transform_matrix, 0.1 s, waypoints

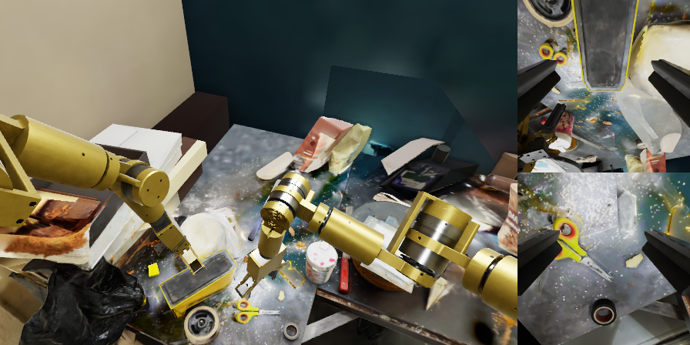R 400 37 67, 14 9 -99, 65 -76 2, 81. L 416 206 167, 16 -21 -97, 80 60 0, 89. Camera -28 28 879, 75 2 -66, 3 -100 0
right matrix: 0.745 0.652 0.138 0.400 0.646 -0.758 0.090 0.037 0.163 0.022 -0.986 0.067; gripper: 0.081
left matrix: -0.582 0.797 0.161 0.416 0.770 0.604 -0.205 0.206 -0.261 0.004 -0.965 0.167; gripper: 0.089

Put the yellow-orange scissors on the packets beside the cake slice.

right matrix: 0.620 0.779 0.093 0.364 0.771 -0.627 0.111 0.062 0.145 0.003 -0.989 0.034; gripper: 0.082
left matrix: -0.583 0.797 0.161 0.416 0.765 0.604 -0.221 0.206 -0.274 -0.006 -0.962 0.167; gripper: 0.091
